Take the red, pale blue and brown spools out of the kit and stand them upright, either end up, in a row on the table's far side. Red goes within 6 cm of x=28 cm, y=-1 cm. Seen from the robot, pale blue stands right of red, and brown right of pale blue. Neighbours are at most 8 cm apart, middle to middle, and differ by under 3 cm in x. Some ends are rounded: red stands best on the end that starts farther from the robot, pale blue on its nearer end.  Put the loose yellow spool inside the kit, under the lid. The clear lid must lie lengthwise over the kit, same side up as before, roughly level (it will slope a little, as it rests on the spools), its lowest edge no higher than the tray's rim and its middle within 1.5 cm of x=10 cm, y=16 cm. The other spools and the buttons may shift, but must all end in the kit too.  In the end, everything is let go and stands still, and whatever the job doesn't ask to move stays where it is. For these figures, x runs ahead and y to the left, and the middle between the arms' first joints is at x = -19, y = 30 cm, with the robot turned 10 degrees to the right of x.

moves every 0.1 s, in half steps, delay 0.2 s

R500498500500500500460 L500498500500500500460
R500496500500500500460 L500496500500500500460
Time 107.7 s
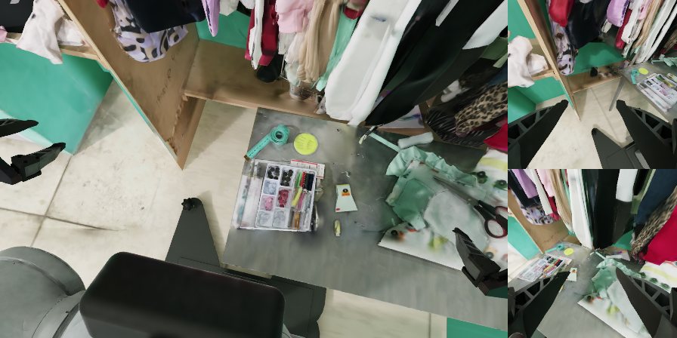C570 R598625270482556581598500521082e564631168 L405628312545559566582502442083e396628204

R500496500500500500460 L500496500500500500466
R500498500500500500474e503486486 L500498500500500500485e493484490
R500500500500500500486e501486487 L500498500500500500495e493484490
R501504497
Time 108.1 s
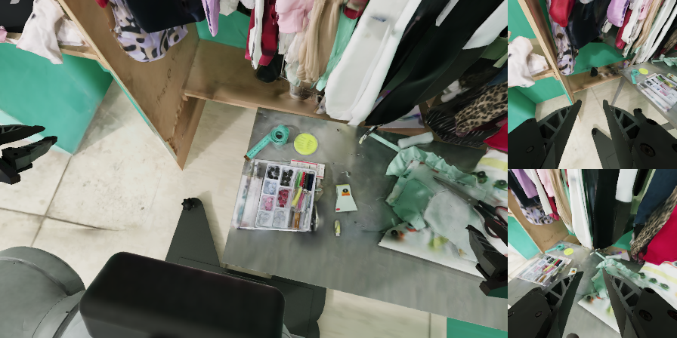C570 R598625270483556581598500521033e564630168 L405627313545559567582502442038e396628203

hold
hold
L504500502e499498498
L514502507501502494500e498500504
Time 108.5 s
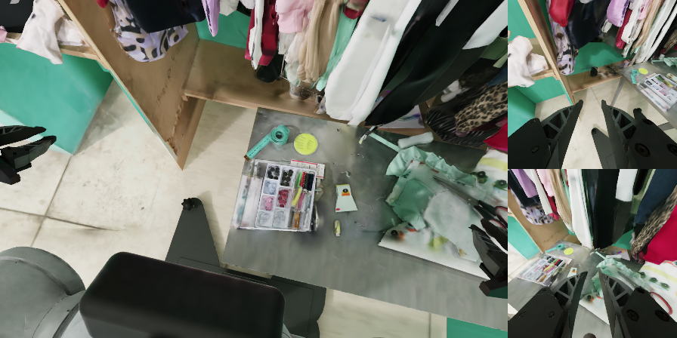C570 R598625270483556581598500521025e564629167 L405628312545560566582502442035e395627203

L529506512500506486500e498506511
L542510520498510479500e496510519
L554510527499512477500e495512525
L566512531498514472500e495514529
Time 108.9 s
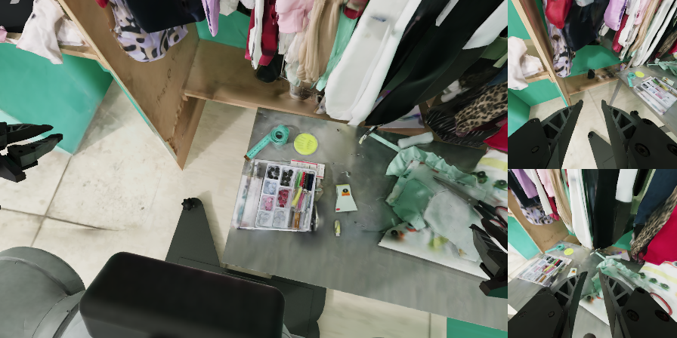C570 R598625270483556581598500521025e564629167 L409628314551557565580497440035e395627204

L578514530495514467500e496516534
L587514531493516464500e496518538
L596514530490518463500e495518544
L601514527486520461500e496518548
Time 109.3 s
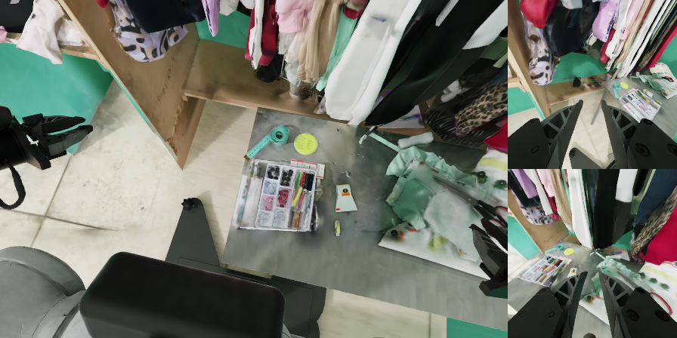C570 R598625270483556581598500521025e564629167 L423630320568545558571480433035e394630210

L606516523484522461500e495516551
L610520518480522463500e496514553
L613524512477522465500e496512553
L614528506472522468500e498510554
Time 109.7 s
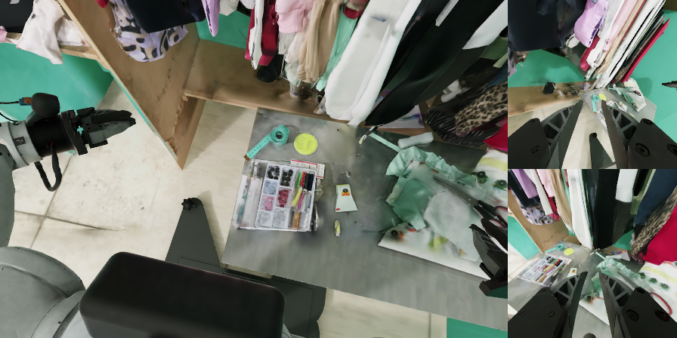C570 R598625270483556581598500521025e564629167 L444633325585529543552455427035e393634220

L612534498470522472500e499508556
L609538491468520478500e499506553
L602546483465520483500e499502553
L596552475462520486500e498500554
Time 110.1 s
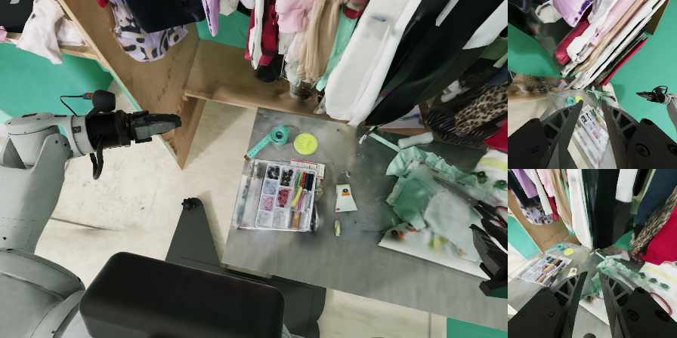C570 R598625270483556581598500521025e564629167 L467639325596516525529432432035e393636231

L588560470461520492500e496496553
L577566464462520496500e497494550
L565570460462518501500e499492546
L555574456463514505500e499492542
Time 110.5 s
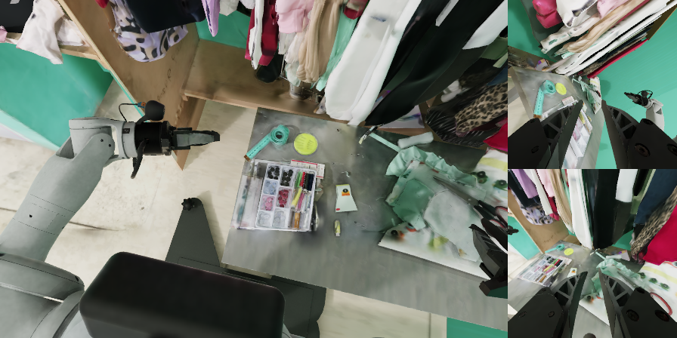C570 R598625270483556581598500521025e564629167 L487650320599511508513414450035e393636241

L544576454465514509500e496490538
L530576454467512512500e497488535
L520572458470510513500e497488531
L511568459473508513500e496488527
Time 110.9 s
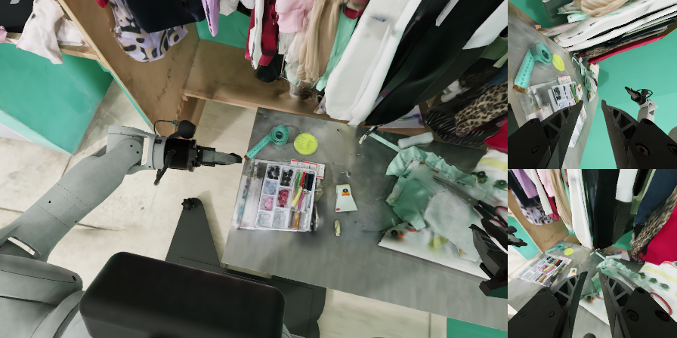C570 R598625270483556581598500521025e564629167 L497664311599514494512405472035e392634249

L504564462476508514500e497490524
L500554467480506513500e498490518
L498544475483504511500e497492514
L495532482488502508500e499494510
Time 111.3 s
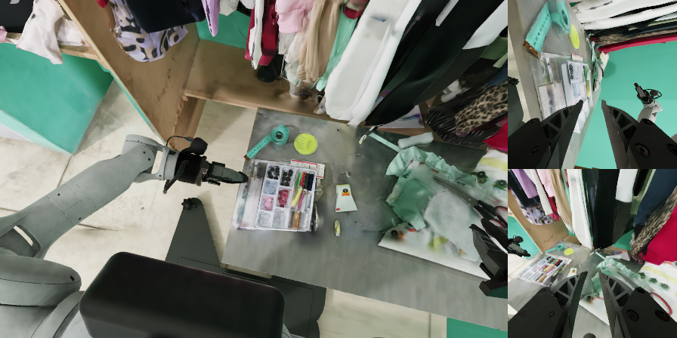C570 R598625270483556581598500521025e564629167 L500677303597521485519403489035e392632254

L495522489493502504500e499496506
L497512495e499498503
L498506497
L498504497
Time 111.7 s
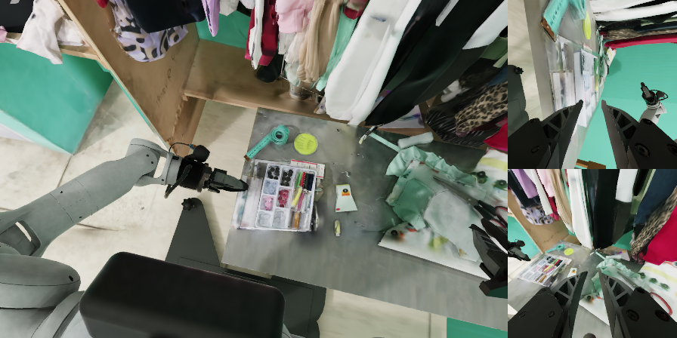C570 R598625270483556581598500521025e564629167 L499682300595524482523403495035e391631256

L498504497
L501504497
L501504497
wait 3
L499504498
L500504500
L500506500
L500506500e493482522
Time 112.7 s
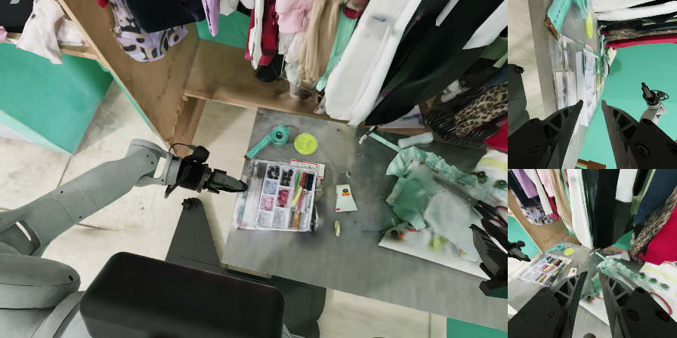C570 R598625270483556581598500521025e564629167 L499683300595524482524403496035e391631257

L501504502e490478525
L495504503
L499502506
L499506503
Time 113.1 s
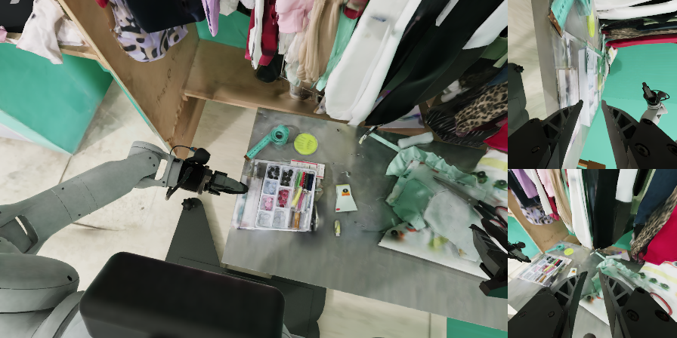C570 R598625270483556581598500521025e564629167 L499684299595524482524403496035e391629259

L499504503e497488517
L501504502e496486519
L498504504
L499502506
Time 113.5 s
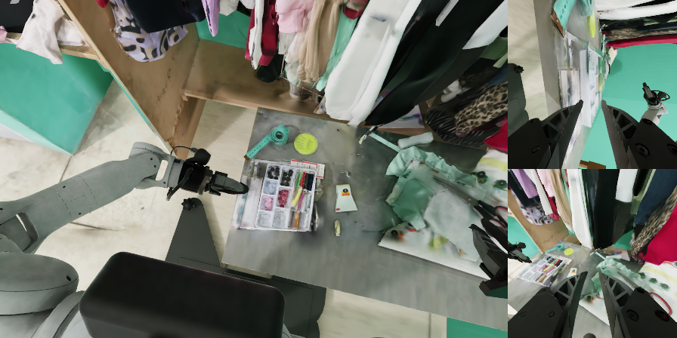C570 R598625270483556581598500521024e564629167 L499685299595524482523403496035e391628261

L498504504
L499504503
L501504502e499492513
L501504502e498490516
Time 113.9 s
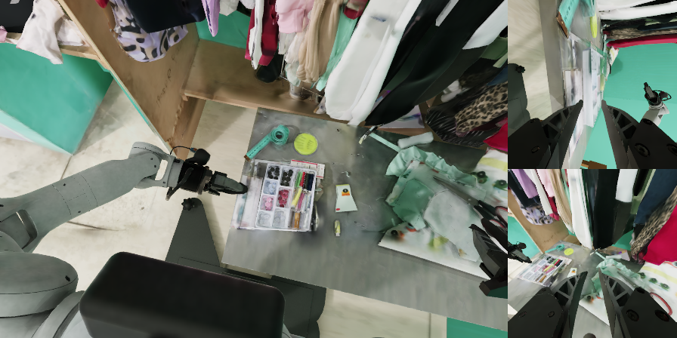C570 R598625270483556581598500521024e564629167 L499686299595524482524403496035e391627262

L498504504
L499502506
L498504504
L499504503
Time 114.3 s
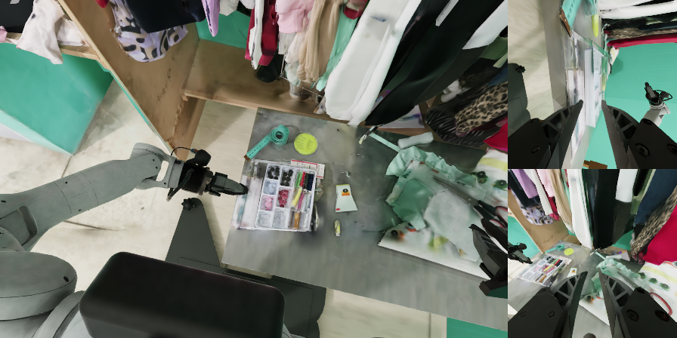C570 R598625270483556581598500521024e564629167 L499687299595524482524403496035e391626264

L501504502
L501504502
L501506502e502492513
L501508502e500490514
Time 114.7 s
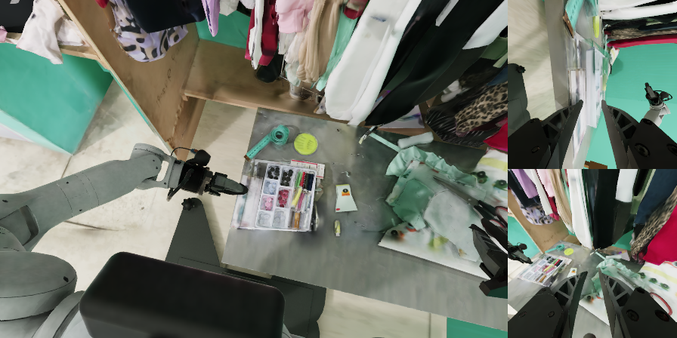C570 R598625270483556581598500521024e564629167 L499688299595524482523403496035e391627264

L500500500500500500500
L500500500
hold
hold
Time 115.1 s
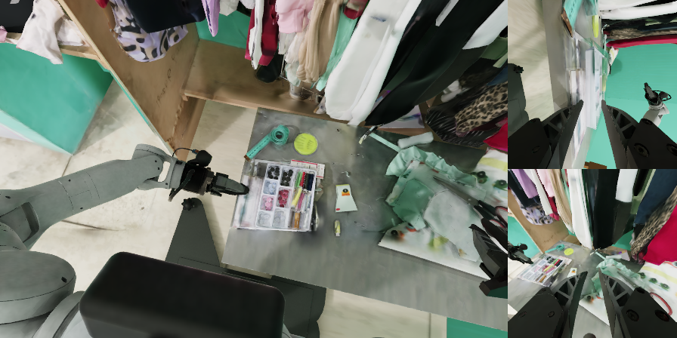C570 R598625270483556581598500521024e564629167 L500688299596523482522403496034e392626266

L500500500
L502498499
L511498498
L518498498
L517498496
L511498498
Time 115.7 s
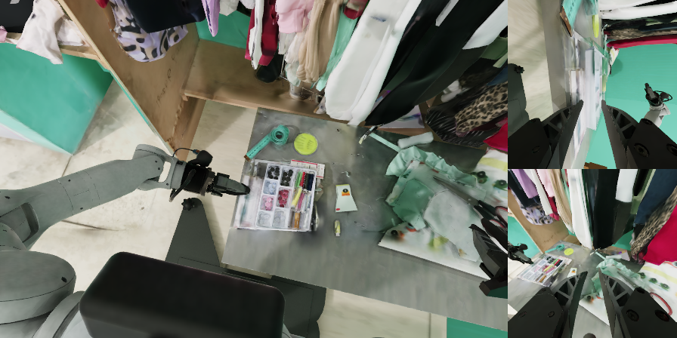C570 R598625270483556581598500521024e564629167 L501688299596523482523403496034e392626266

L504492499
L503488501e498488511
L499482503499502491489e500492512
L496478505499502484489
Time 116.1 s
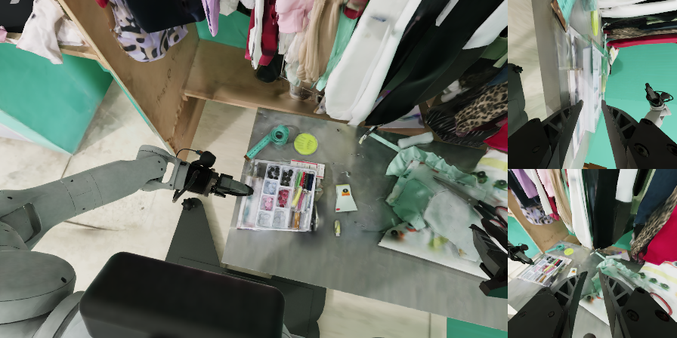C570 R598625270483556581598500521024e564629167 L503687298596523482523403496034e392627266

L496484505498500479470
L498488501497500478475
L500496500497500488485
L502496499498500497485
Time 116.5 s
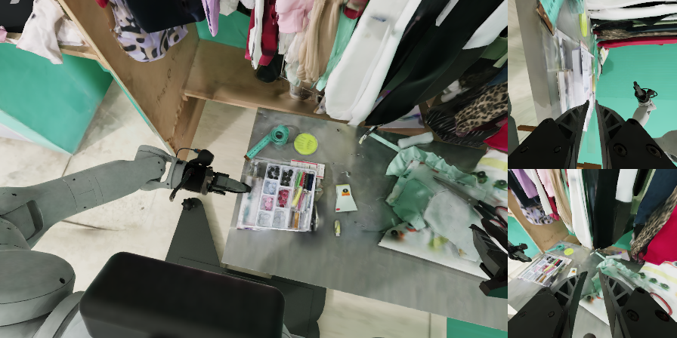C570 R598625270483556581598500521024e564629167 L502683299598511481511401497015e393627267

L500486500499500498486
L500476500
L489452505
L480432506
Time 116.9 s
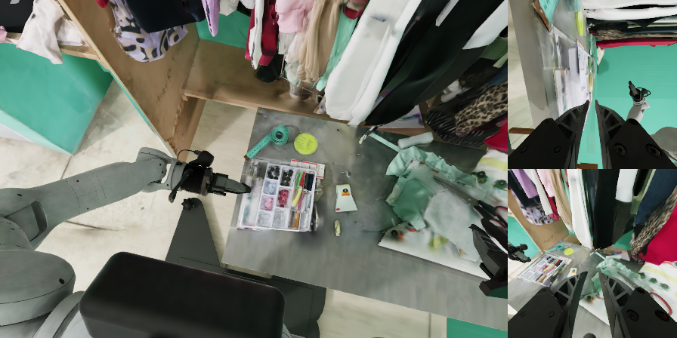C570 R598625270483556581598500521024e564629167 L502682299598507481507400499015e393627267

L453428512
L431434515e452432496
L419436520e453426495
L421436518
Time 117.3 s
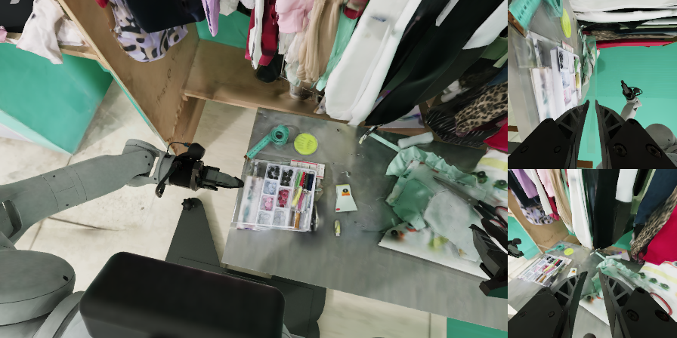C570 R598625270483556581598500521024e564629167 L496670299598507481507400499015e386619266

L423436517
L422436520
L421436518
L421436518
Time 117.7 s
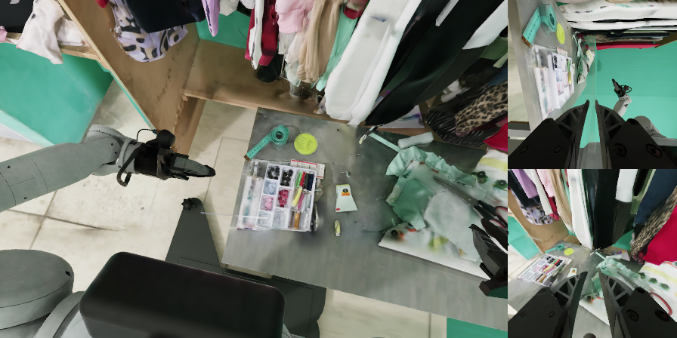C570 R598625270483556581598500521024e564629167 L480657302598507481507400500015e378605264

L423436517
L424436519
L454462514
L484488508
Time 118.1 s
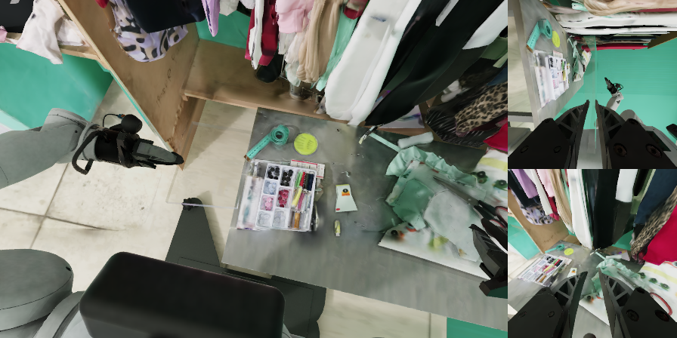C570 R598625270483556581598500521024e564629167 L464645305598506481506400500015e374594260

L498496501
L498496501
L498496501
hold
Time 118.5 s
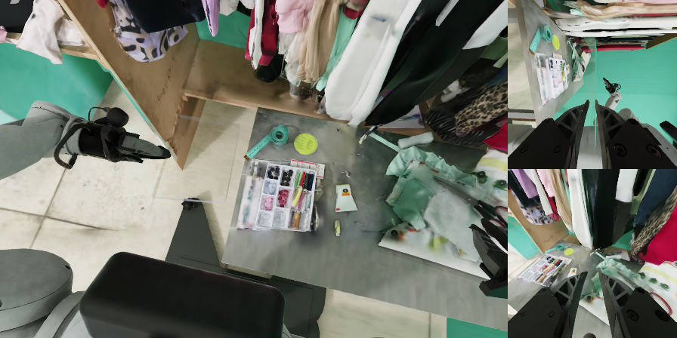C570 R598625270483556581598500521024e564629167 L460642306598507481507400499015e373591259

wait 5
R501500502499498498500e504498499
R504504507497494492500e514490500
R509510513493490483500e528482498
R513516520490484473500e540472500
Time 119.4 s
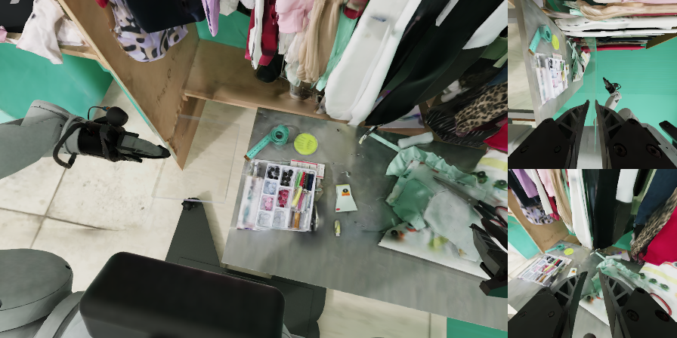C570 R598625270482557581598499522024e565628167 L460641306598507481507400499015e373591259

R515520526487476466500e553462504
R515524533485470459500e562452507
R512526540485464455500e568442513
R508532548482458452500e574434521
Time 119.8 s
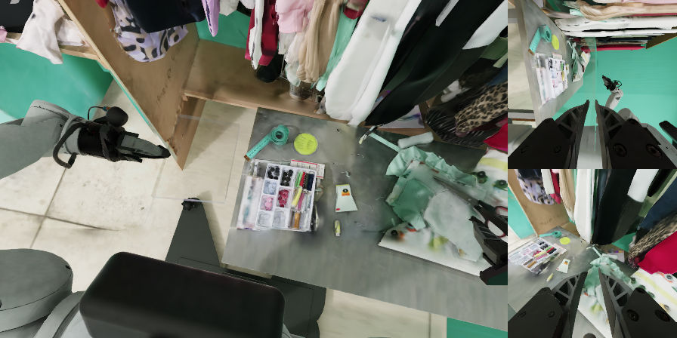C570 R601628275485566574591480536024e574622168 L460641306598507481507400499015e373591259

R501538552481452450500e576430531
R489542555483442449500e576426543
R475550557481436450500e572422555
R463560556480430451500e570422569
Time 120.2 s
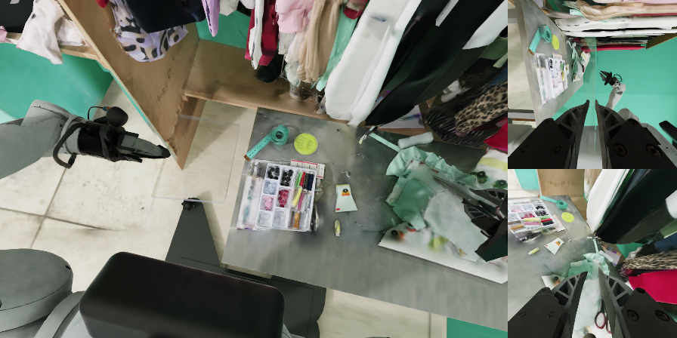C570 R602634285489578562562456565024e589609173 L460641306598507481507400499015e373591259

R449568550480424456500e561424582
R438576541479420461500e553428592
R428584526477418465500e544434603
R423590510475416469500e531442609
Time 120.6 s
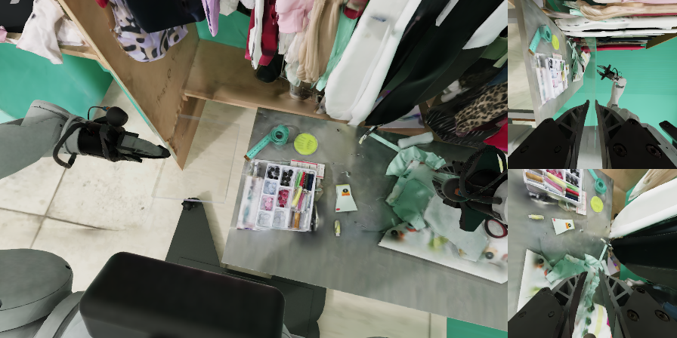C570 R594645297490588546503454589024e602593188 L460641306598507481507400499015e373591259

R419596493472414475500e521452615
R418596477471416481500e511460615
R428590464472420483500e500466613
R436582454472424487500e491476606
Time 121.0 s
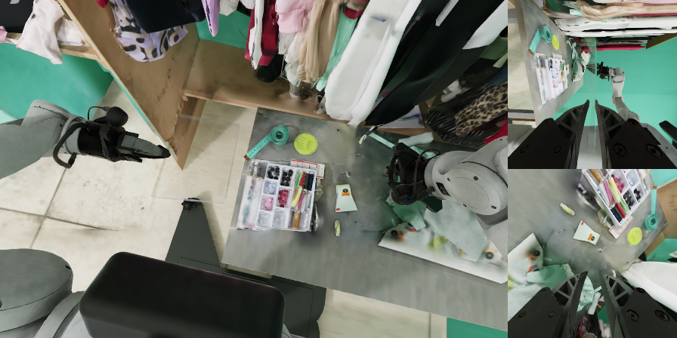C570 R577663298487597522441474577024e608582210 L460641306598507481507400499015e373591259

R444578441469428489500e485486601
R456568438470436491500e480492593
R466556441472444494500e478498579
R478544445475454495500e478500565
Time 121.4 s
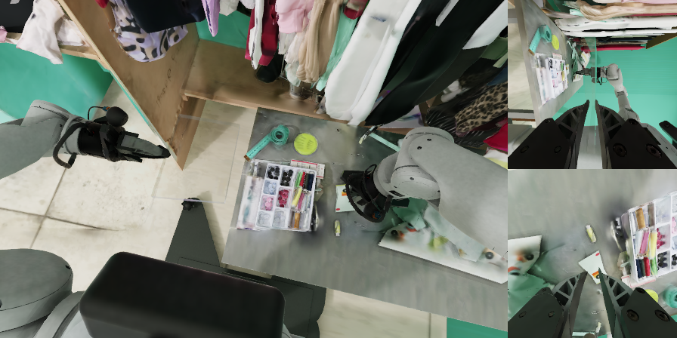C570 R564679289491600496407493537024e606577231 L460641306598507481507400499015e373591259

R485534455481464496500e479502552
R490524466486472497500e484502537
R496514479491484497500e489502524
R500506493494494499500e495502511
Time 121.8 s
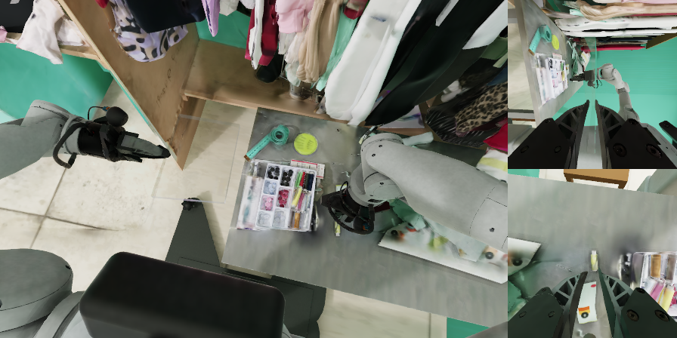C570 R559687279498598479400499507024e603577243 L460641306598507481507400499015e373591259

hold
hold
hold
hold
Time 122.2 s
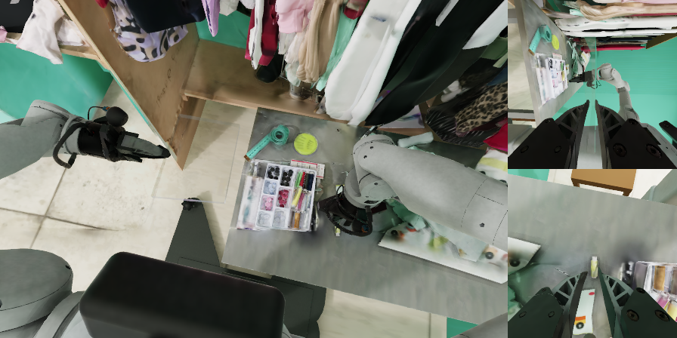C570 R559688277500597476400500502024e601577246 L460641306598507481507400499015e373591259

R499502498
R497504499500502500500
R496504501
R497504502e485472522
R497504502502504499500e483464525
R508502504
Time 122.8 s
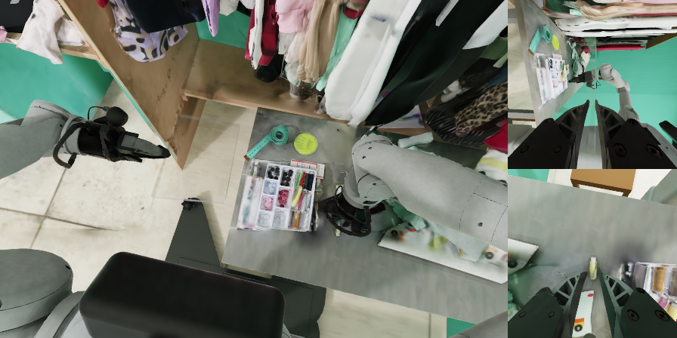C570 R557689276499597475400499503024e601577247 L460641306598507481507400499015e373591259

R504504502
R501506502
R503506501e487480516
R503506501e484476520
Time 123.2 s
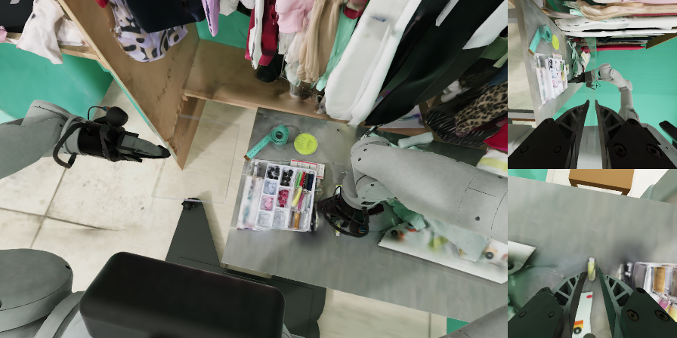C570 R558690276499597475400500504024e599573250 L460641306598507481507400499015e373591259

R508504504
R505506504
R502506503
R503506501e489488512
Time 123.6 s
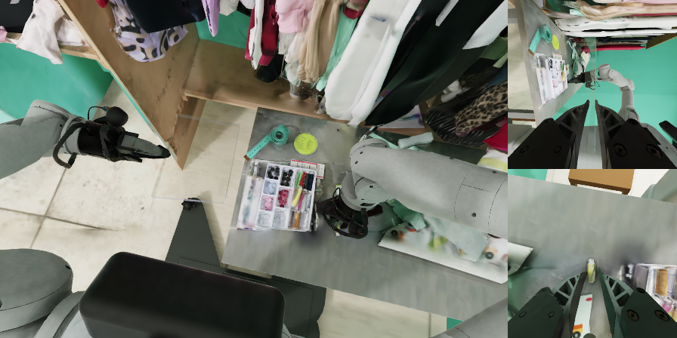C570 R557691276499597475400500504024e597571252 L460641306598507481507400499015e373591259

R503506501e487484513
R508504504
R505506504
R502506503
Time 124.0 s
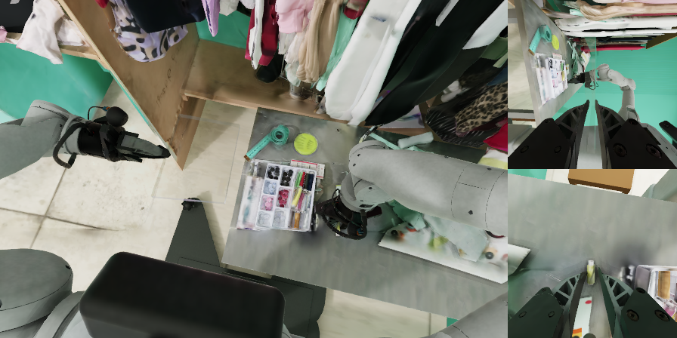C570 R557692275499597475400500504024e595569254 L460641306598507481507400499015e373591259

R501508502
R501508502e489490512
R503506501e487488513
R500500500500500500500
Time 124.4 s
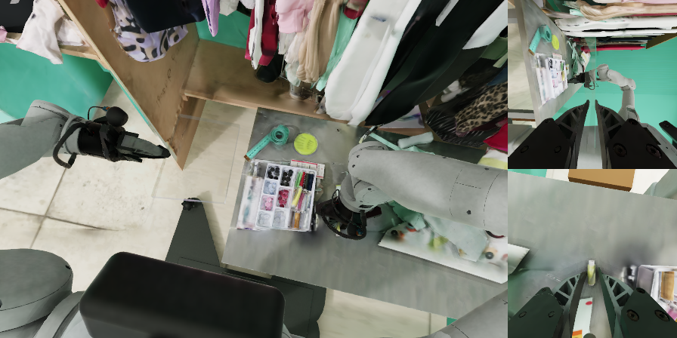C570 R557693275499597475400500504024e595570255 L460641306598507481507400499015e373591259

hold
R500498500
hold
hold
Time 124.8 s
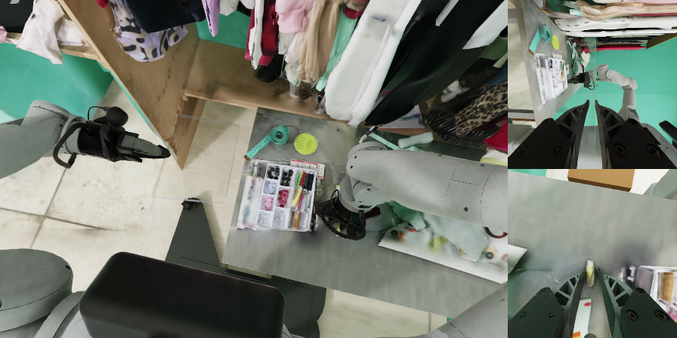C570 R557693275499597475400499504024e594568256 L460641306598507481507400499015e373591259

R505498504
R510498508503500498500
R509498506503500498495
R505500504502500499495
R502500503502500499494
R502500503502500499494
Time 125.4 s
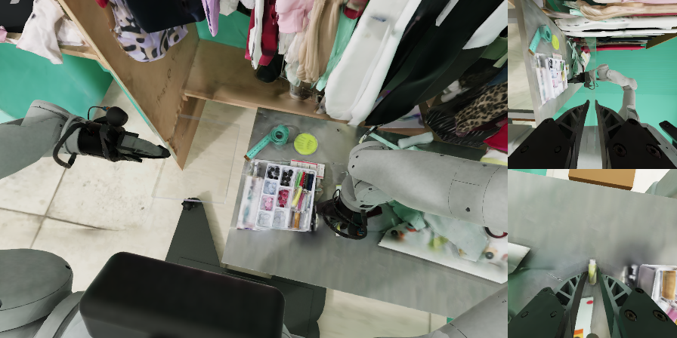C570 R558693276499597475400500504021e594568256 L460641306598507481507400499015e373591259

R502500503502500499494
R501500502500500500494
R501500502500500500495
R501500502500500500495
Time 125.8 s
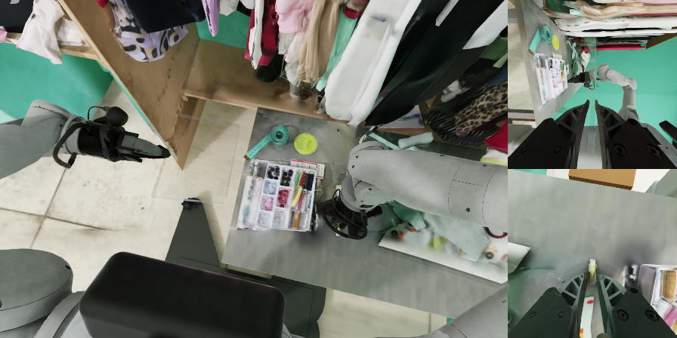C570 R558693276499597476400500504013e594568256 L460641306598507481507400499015e373591259

R501500502500500500495
R500500500500500500495
R473478506500502500507
R446456509
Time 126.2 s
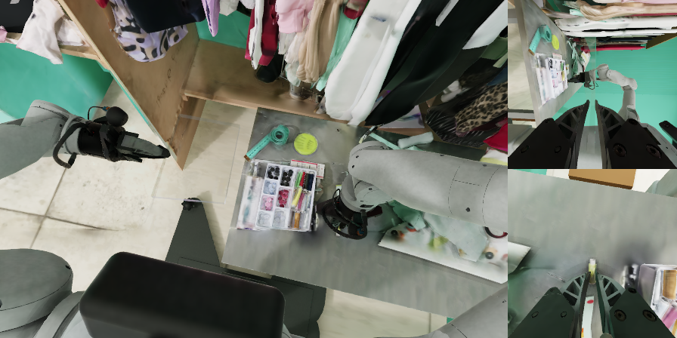C570 R558693276499597476400500504011e593567256 L460641306598507481507400499015e373591259

R431444515503502501500
R433444511
R434444512501502502500
R434446512
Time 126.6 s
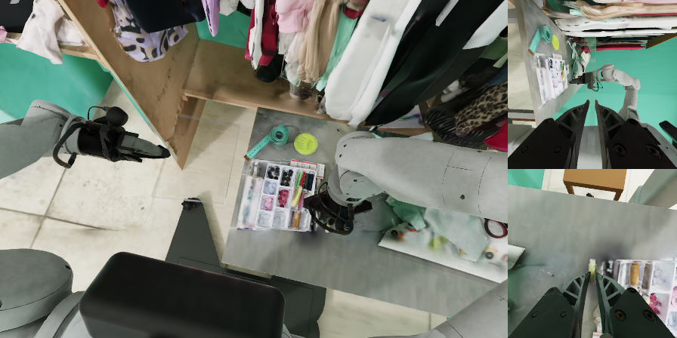C570 R548685278499597476400500506012e590563259 L460641306598507481507400499015e373591259

R450472511502502499500
R464498507
R472510502500502500500
R481508500
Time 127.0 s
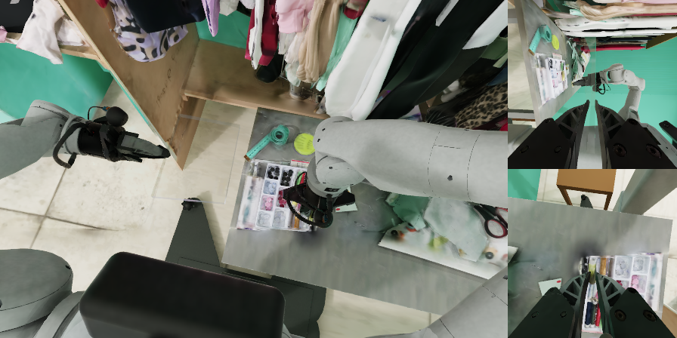C570 R537677280498597476400500508012e584557262 L460641306598507481507400499015e373591259

R481510500
R475512502500504500500
R474512500
R475512502498504501500
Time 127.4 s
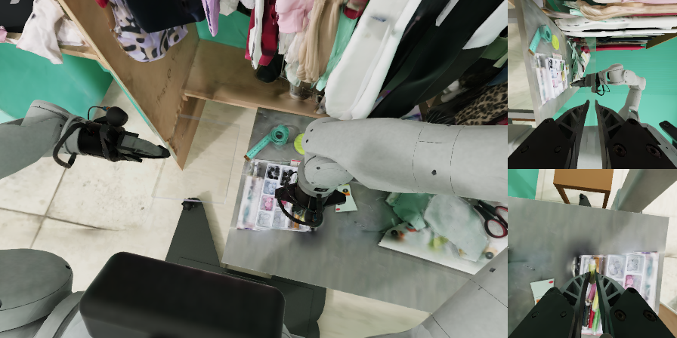C570 R533679281498597477400500509012e581559266 L460641306598507481507400499015e373591259

R473514503
R479512502
R480512499500502500500
R477514501500504500500
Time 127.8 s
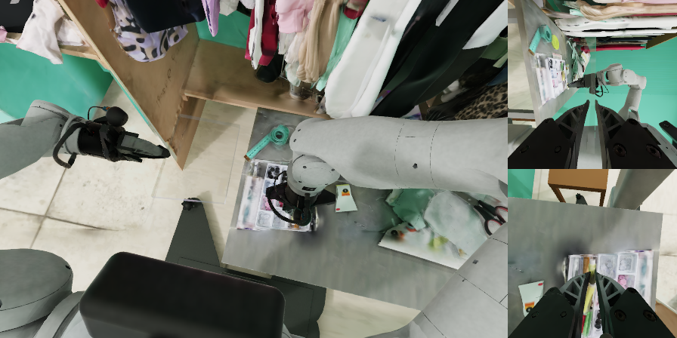C570 R528681281498597476401500510012e578560269 L460641306598507481507400499015e373591259

R477516501498504501500e474502519
R479516502498504501500e473500518
R489516502500504500500
R490516499500506500500
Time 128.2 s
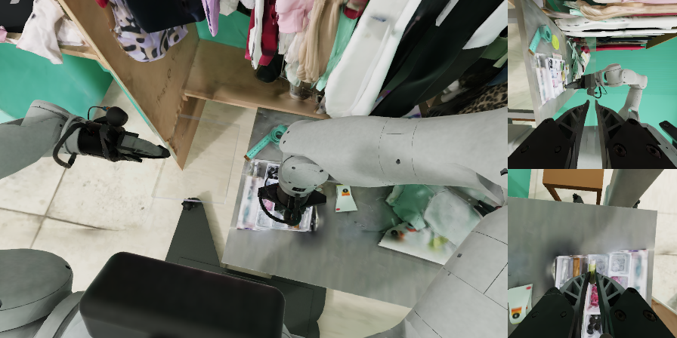C570 R523683282497597476401500512012e574562272 L460641306598507481507400499015e373591259

R493516497
R493516497
R496516498e479498512
R499516498e476496511
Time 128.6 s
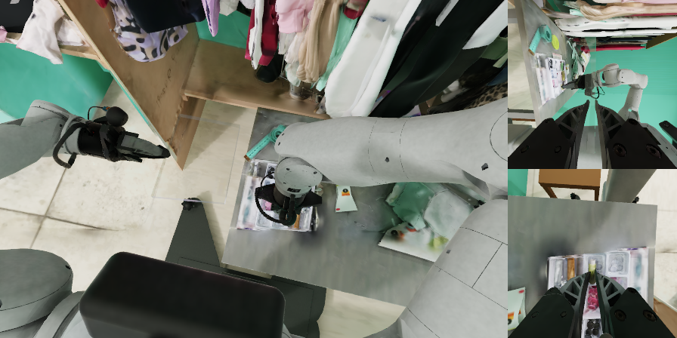C570 R522686282497597476401500515012e572563274 L460641306598507481507400499015e373591259

R504512502
R502508503
R499506498500500500514
R499504498500500500511
